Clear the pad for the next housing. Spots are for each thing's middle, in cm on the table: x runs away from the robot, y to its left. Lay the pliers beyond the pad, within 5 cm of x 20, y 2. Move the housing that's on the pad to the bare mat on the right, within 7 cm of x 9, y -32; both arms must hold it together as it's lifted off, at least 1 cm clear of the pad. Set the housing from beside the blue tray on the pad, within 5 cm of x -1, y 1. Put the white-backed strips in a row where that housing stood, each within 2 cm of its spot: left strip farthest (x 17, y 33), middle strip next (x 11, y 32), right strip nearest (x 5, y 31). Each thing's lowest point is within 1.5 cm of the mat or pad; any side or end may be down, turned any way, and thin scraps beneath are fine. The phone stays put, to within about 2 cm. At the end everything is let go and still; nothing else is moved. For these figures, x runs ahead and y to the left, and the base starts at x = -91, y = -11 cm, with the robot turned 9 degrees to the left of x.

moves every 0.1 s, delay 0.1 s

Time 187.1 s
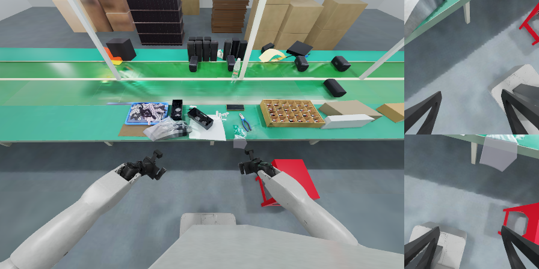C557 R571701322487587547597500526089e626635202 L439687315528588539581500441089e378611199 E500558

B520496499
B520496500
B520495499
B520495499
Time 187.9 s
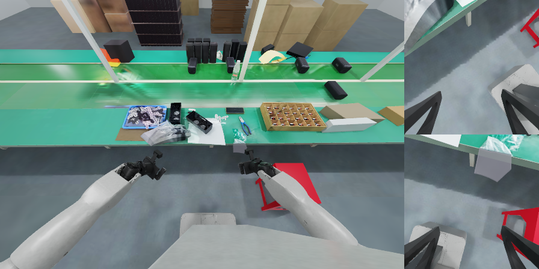C557 R569700325487587547596500527089e626634205 L438686316528588539582500442089e378610200 E500558

B521496499
B520496499
B520496500
B520496500
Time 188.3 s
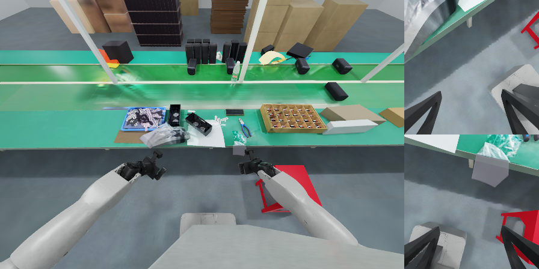C558 R571701320487587547597500526089e627635200 L440687312528588539581500441089e378610196 E500558

B520496499
B520495499
B520495499
B520495499
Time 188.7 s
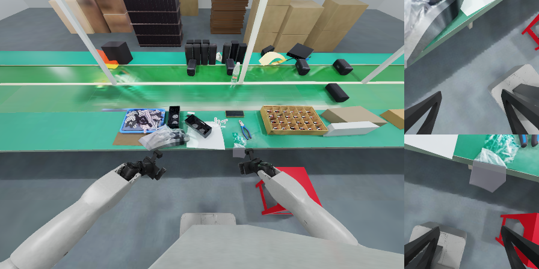C558 R570698321487587547596500526089e626632201 L438685312528588539581500442089e377608196 E500558

B521496499
B521496500
B521496500
B521496499
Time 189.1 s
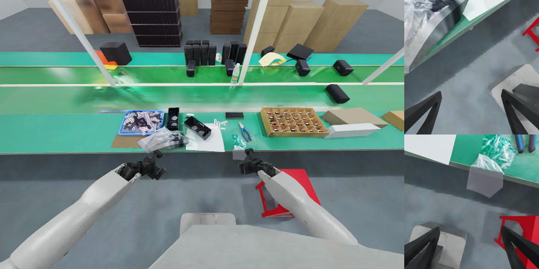C558 R571698322487587547597500526089e626632202 L439684315528588539581500441089e378607199 E500558

B520496499
B520496499
B520496499
B520496500
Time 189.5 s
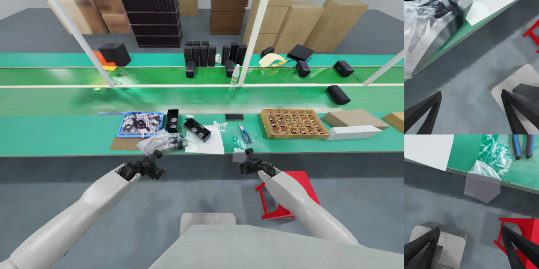C557 R571706324487587547597500526089e627640203 L440692316528588539581500441089e379615200 E500558

B520496499
B520496499
B521495499
B521495499
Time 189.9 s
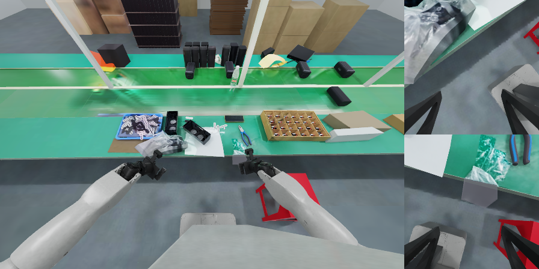C557 R568700323487587547596500527089e625634203 L437686314528588539581500442089e376610198 E500558

B521495499
B521496500
B520496499
B520496499
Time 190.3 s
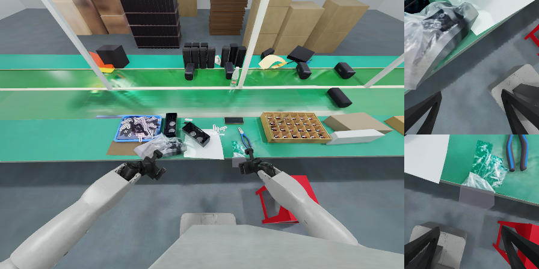C558 R567700325487587547597500526089e623634204 L436687317528588539581500441089e374610201 E500558

B520496499
B520496499
B520496499
B521496500
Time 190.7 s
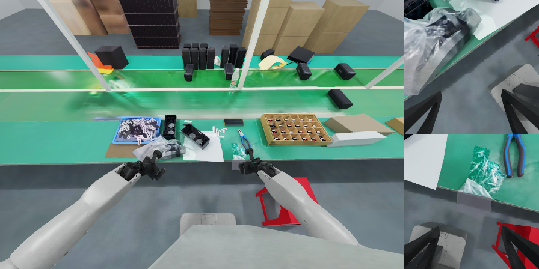C558 R574703319487587547597500526089e629637199 L443689312528588539581500441089e381613196 E500558

B521496499
B521496499
B520495499
B520495499
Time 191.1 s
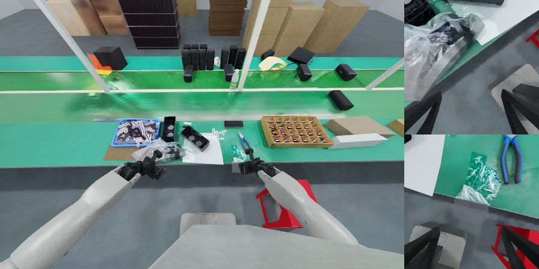C558 R570699323487587547596500527089e626633203 L438686315528588539581500442089e378609199 E500558

B520495500
B520496500
B521496499
B521496499
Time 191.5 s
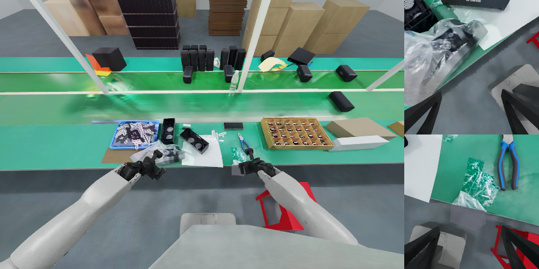C557 R574703321487587547596500526089e630636201 L442689313528588539581500441089e381612197 E500558

B521496499
B520496499
B520496499
B520496499
